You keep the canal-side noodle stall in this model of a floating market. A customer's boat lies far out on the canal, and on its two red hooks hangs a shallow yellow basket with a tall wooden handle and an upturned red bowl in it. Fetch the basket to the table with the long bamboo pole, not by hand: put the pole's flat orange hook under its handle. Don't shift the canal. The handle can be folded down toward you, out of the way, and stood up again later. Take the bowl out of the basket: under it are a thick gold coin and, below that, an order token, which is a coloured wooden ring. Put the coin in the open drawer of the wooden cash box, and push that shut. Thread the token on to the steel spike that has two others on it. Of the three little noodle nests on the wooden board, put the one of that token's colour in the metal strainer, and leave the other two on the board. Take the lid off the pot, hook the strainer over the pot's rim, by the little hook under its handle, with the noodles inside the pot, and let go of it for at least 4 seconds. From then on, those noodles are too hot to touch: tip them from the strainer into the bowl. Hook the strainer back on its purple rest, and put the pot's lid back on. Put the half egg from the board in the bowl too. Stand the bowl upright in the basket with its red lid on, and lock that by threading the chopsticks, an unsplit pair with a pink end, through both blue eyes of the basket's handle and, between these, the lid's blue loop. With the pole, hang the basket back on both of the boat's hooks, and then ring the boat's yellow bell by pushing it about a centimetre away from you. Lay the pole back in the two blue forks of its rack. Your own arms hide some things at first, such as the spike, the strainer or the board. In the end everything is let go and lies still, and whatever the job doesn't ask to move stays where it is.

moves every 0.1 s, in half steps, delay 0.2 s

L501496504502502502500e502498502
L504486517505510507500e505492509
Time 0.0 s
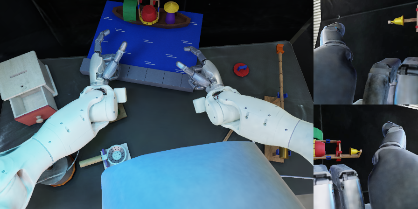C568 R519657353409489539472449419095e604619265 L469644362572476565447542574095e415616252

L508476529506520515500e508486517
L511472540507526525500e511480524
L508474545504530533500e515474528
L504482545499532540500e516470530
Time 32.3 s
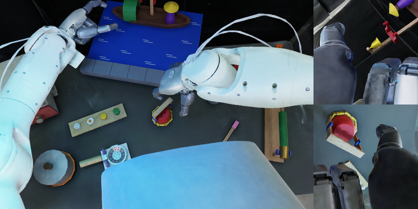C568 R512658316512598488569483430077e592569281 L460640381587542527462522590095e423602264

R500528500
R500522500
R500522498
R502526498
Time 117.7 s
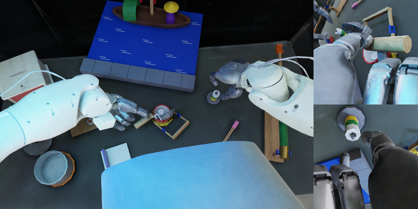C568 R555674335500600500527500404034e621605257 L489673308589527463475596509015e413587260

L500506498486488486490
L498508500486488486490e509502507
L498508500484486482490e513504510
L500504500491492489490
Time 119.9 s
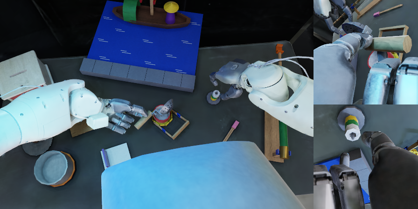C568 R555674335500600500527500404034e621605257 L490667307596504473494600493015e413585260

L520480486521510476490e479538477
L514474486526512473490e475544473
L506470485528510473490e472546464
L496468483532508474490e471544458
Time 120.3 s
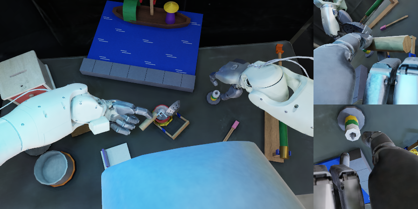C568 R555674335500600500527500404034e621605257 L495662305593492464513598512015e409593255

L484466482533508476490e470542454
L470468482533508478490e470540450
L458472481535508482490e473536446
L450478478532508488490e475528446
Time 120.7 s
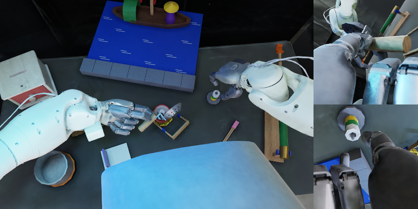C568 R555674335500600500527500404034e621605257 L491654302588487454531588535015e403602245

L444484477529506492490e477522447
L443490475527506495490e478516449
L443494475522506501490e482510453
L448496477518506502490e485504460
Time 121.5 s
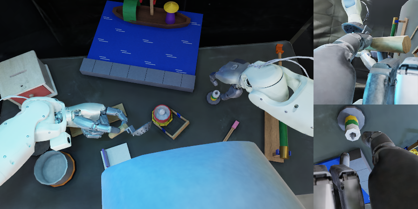C568 R555674335500600500527500404034e621605257 L471650293583500444538573557015e396607229

hold
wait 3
L502502496e500502498
L511510491502502502490e502506498
L522520483505506505490e504514497
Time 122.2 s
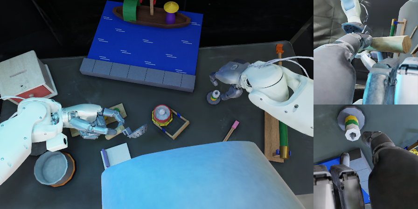C568 R555674335500600500527500404034e621605257 L471651293583501444538573557015e396608227

L531528476507508507490e507524493
L540534471509508507490e509530489
L547538466511508507490e510534485
L549540462515508510490e513540479
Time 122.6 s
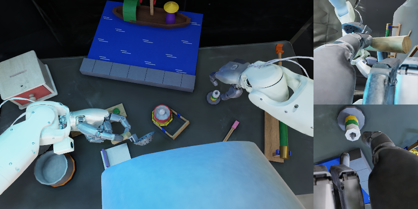C568 R555674335500600500527500404034e621605257 L477656288580508440538572559015e397612226

L549542462519506510490e516544472
L547540464521504509490e516546466
L542536469523500509490e519546458
L537534476527494511490e521546448
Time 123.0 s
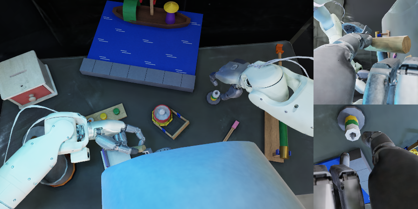C568 R555674335500600500527500404034e621605257 L487664280575522438535565567015e400621220

L528530483529490514490e522542440
L515526490529484514490e523538432
L500524498528480516490e525532427
L485520504528476518490e526524423
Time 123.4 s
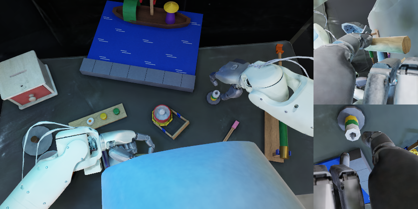C568 R555674335500600500527500404034e621605257 L493671277576543451524552582015e405629208

L469516508529472522490e524514418
L452516510527470526490e525506416
L438512508525470527490e527498417
L427508505523470529490e524490418
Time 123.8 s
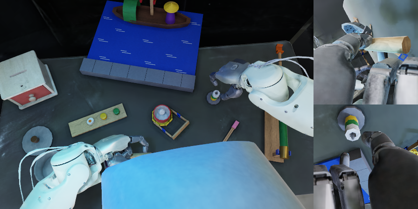C568 R555674335500600500527500404034e621605257 L485674280574564478499534594015e410632191

L417504500520472531490e522482424
L416500495518474533490e521476430
L418498492516476532490e520474436
L423494490515480528490e517474446
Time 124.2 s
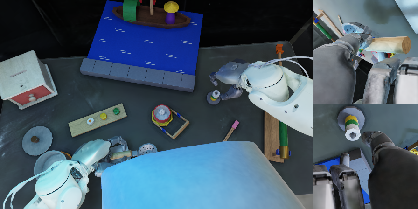C568 R555674335500600500527500404034e621605257 L468675280558581504473514595015e414629175

L433492489511484526490e514474455
L447492489507488521490e510478465
L461492491506492515490e509482475
L476494495503494508490e506490485
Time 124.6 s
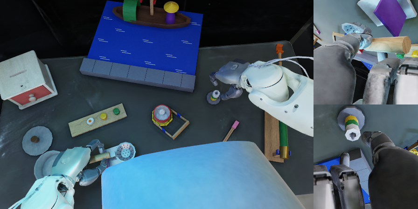C568 R555674335500600500527500404034e621605257 L453673278540590518460500592015e417625165

L492496499e503496494
hold
hold
hold
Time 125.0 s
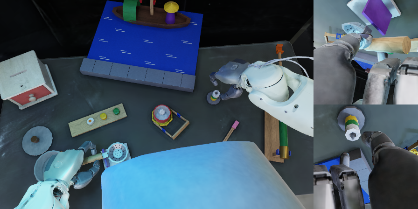C568 R555674335500600500527500404034e621605257 L450672277536591520458497591015e418623163

hold
L494510497
L489522495500502498490
L491518495
L494516499e483488506
L498522500e481490510
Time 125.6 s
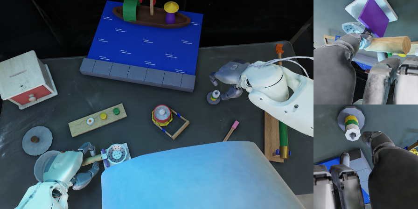C568 R555674335500600500527500404034e621605257 L449675277537591520458497591015e418622163

L498516500
L498506500
L500504500
L500504500500500500525
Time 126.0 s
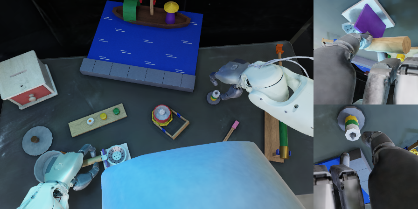C568 R555674335500600500527500404034e621605257 L448678277537591520458497591015e416621164

L500500502500500500525e489494505
L500500502500500500519e489492505
hold
hold
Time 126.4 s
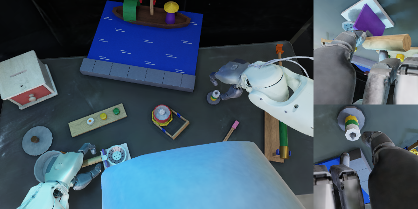C568 R555674335500600500527500404034e621605257 L448678277537591520459497591035e415621164

hold
hold
L498478500
L498454502
L487454510
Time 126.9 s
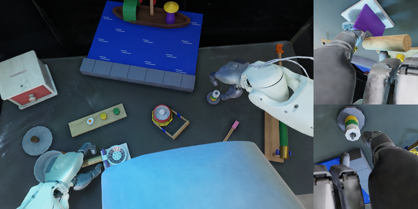C568 R555674335500600500527500404034e621605257 L448676277537591520458497591035e414620165

L475458519
L486476512
L498494504
hold
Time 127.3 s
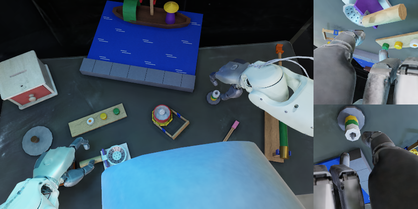C568 R555674335500600500527500404034e621605257 L444668279536591520458497591035e413619165

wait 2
L485498504498502504500e493498507
L441490517492504513500e477496523
L399470532487504521500e463490540
L382446540487504521500e456486549
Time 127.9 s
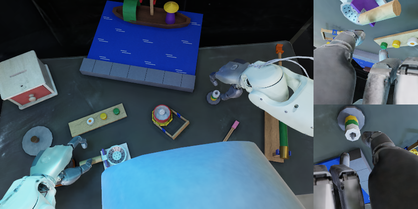C568 R555674335500600500527500404034e621605257 L439668281533593516460498592035e411618168

L395434537490502517500e460482545
L432448524493500511500e474486531
L475478509e490494513
L496496501
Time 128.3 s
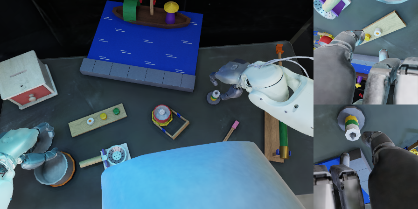C568 R555674335500600500527500404034e621605257 L418656287521597508461501592035e404616175

hold
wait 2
L489512507e497502506
L465546524498496504500e491504525
L434580540495492511500e480504546
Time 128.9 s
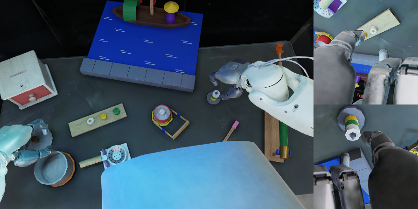C568 R555674335500600500527500404034e621605257 L417657288521597507461502592035e402616178

L410600541491492521500e477500558
L395600531491494527500e477494558
L401580518491496525500e480490548
L433546508494498517500e486490529
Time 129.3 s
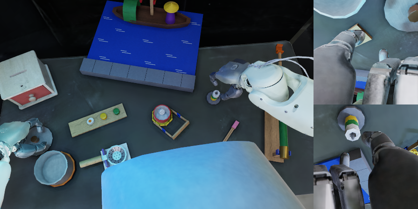C568 R555674335500600500527500404034e621605257 L399678295507600502456502590035e399616186

L473514503499500508500e495496511
L494502501
hold
hold
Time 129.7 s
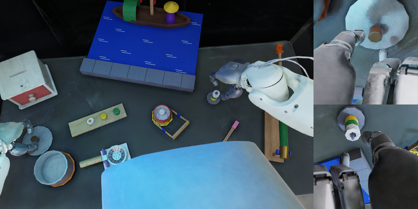C568 R555674335500600500527500404034e621605257 L390683296500600499455501589035e397615191

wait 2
L502512500
L502524500
L500526500
L500520500
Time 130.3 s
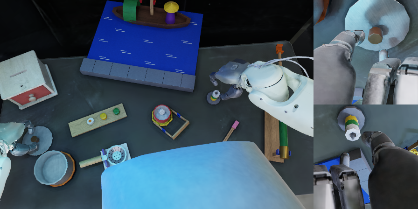C568 R555674335500600500527500404034e621605257 L390686296500600499455500589035e397615192

L500514500
L500508500
L500504500500500500463e496492503
L500500500500500500463e494490503
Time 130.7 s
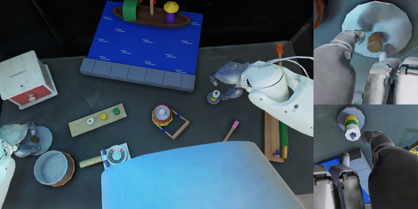C568 R555674335500600500527500404034e621605257 L390689296500600499455500589035e398617192

L498498500500500500482
L500500500500500500482
L500500500500500500482
L500460500
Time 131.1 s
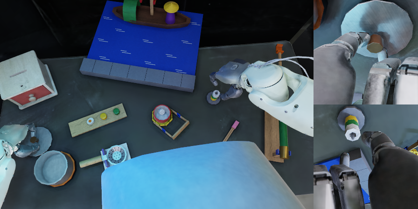C568 R555674335500600500527500404034e621605257 L390689296500600499455500589021e397614192

L500422500
L500410500
L500412498
L500414498
L502412498
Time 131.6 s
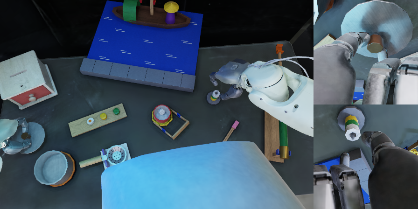C568 R555674335500600500527500404034e621605257 L390671296500600500455500589021e395610190

L502420498
L500426500
L502458500
L502490500
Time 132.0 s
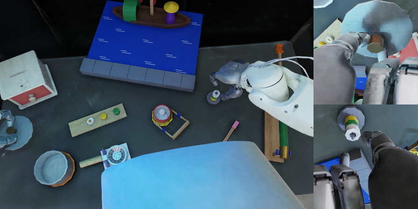C568 R555674335500600500527500404034e621605257 L390653296500600499455500589021e395609188

hold
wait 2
L516516486500504500490e508508487
L554550452498512498490e526526453
L592576413499520496490e551538416
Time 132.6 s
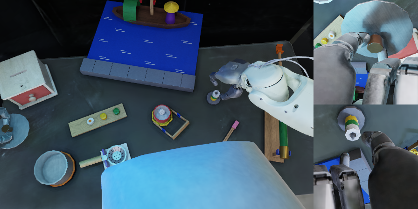C568 R555674335500600500527500404034e621605257 L392653295499600500456500590021e397610184

L603572390500522498490e570530392
L588548394500516500490e571512398
L555522428500510500490e551500432
L520506472e522498472
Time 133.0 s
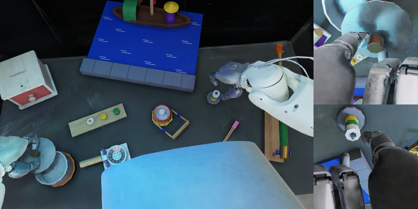C568 R555674335500600500527500404034e621605257 L411666275500600499470501595021e406614170

L502500496
hold
hold
hold
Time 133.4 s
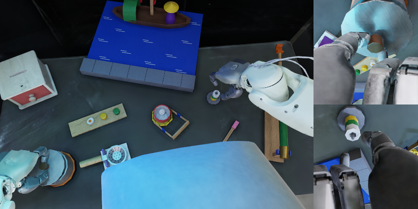C568 R555674335500600500527500404034e621605257 L414667271500600499472501596021e411614164

L500512500
L500524502502500502490
L500528502e481474506
L500520502e475464507
L500512498
L500508500
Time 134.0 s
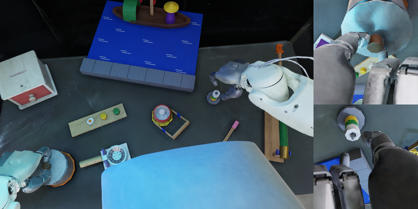C568 R555674335500600500527500404034e621605257 L414672272499600500472499596021e409611164

L500504500502498500520e487480504
L500500500502498500520e490480503
L502502498500500500515
hold
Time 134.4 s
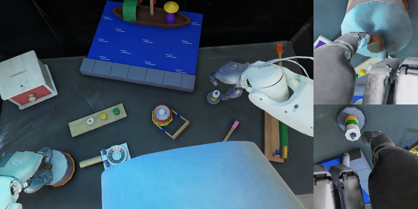C568 R555674335500600500527500404034e621605257 L414673272499600501471499596033e407608165

hold
hold
hold
L500470500
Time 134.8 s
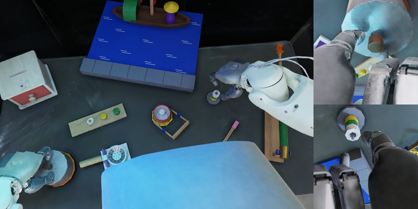C568 R555674335500600500527500404034e621605257 L414673271499600501471499596035e407608165

L500440500
L500442500
L500452500
L500474498
L500494498
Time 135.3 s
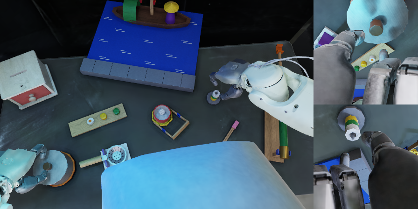C568 R555674335500600500527500404034e621605257 L414661272499600501471499596035e408607163

hold
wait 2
L499502504e499504504
L500510512502494496500e501516508
L501518526505488491500e502530514
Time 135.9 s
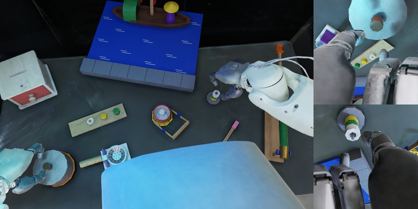C568 R555674335500600500527500404034e621605257 L414660272499600501471499596035e408609164

L503524539507484489500e503544525
L510532552510480487500e506554533
L517536561508478485500e507560543
L526538568508480485500e507562553
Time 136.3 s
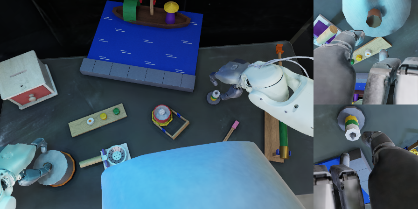C568 R555674335500600500527500404034e621605257 L415666279507600506460497591035e409617169

L537538573506482487500e508560564
L547536576503486488500e507556571
L551532577503488490500e506548577
L551526575501490494500e506540577
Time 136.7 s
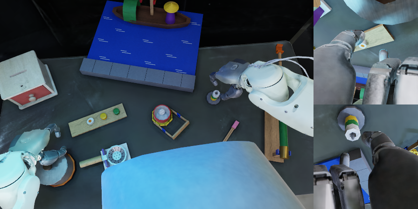C568 R555674335500600500527500404034e621605257 L423675294516598511448499585035e410629182

L550518569500494498500e506532577
L545512560500496500500e505522569
L538508549e505514559
L528504536500498502500e502508545
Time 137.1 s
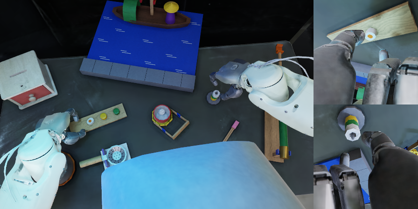C568 R555674335500600500527500404034e621605257 L433680308518598511443501582035e411636196

L514500520e501504526
L505498509e501502510
hold
hold
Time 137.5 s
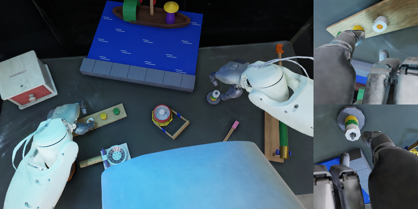C568 R555674335500600500527500404034e621605257 L437681313517598511443501582035e412637203

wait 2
L500512500
L500524500
L500528500e529524492
L500528500e535528490
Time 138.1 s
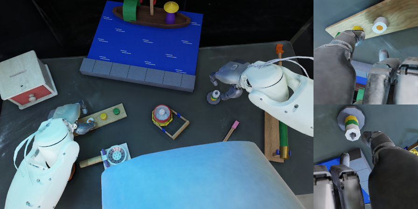C568 R555674335500600500527500404034e621605257 L437683313517598511442501582035e413638203

L504530499
L502528498
L500520498
L500512500e517512496
